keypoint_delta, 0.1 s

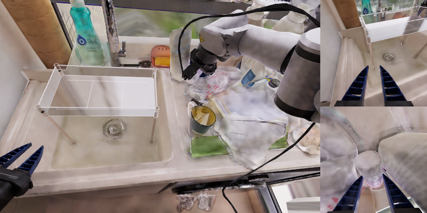R 229 489 531, 8 92 38, -72 -21 66, 50. L -285 443 127, 17 44 88, 98 2 -20, 29. Camera 507, 10 83 55, 99 -12 0

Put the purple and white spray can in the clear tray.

R498499498468492528531511470 L500500500505500499496500501
